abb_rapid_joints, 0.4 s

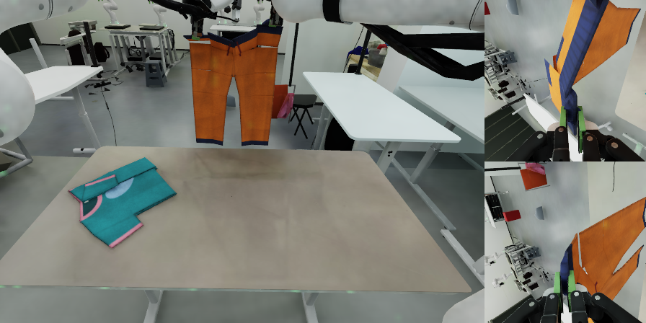R joints -3 18 40 -71 -42 127 138, 724 -92 498, 76 3 -65, -65 5 -75, 12. L joints -35 19 7 -64 31 112 53, 711 142 459, 64 22 -73, -75 -2 -66, 12. Camera -76 6 578, 79 -3 -61, -1 -100 3
T_ROB_R: MoveAbsJ [-2.9,17.8,39.9,-70.8,-41.5,127.2,137.9], vmax, fine, tool0;
T_ROB_R: g_MoveTo 12.1;
T_ROB_L: MoveAbsJ [-35.4,18.7,7.1,-64.4,30.9,111.6,53.1], vmax, fine, tool0;
T_ROB_L: g_MoveTo 11.8;

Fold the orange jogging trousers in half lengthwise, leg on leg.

T_ROB_R: MoveAbsJ [-1.2,20.8,38.5,-69.1,-44.0,128.3,138.8], vmax, fine, tool0;
T_ROB_R: g_MoveTo 0.2;
T_ROB_L: MoveAbsJ [-34.4,20.7,7.3,-64.0,30.6,113.8,53.1], vmax, fine, tool0;
T_ROB_L: g_MoveTo 0.1;
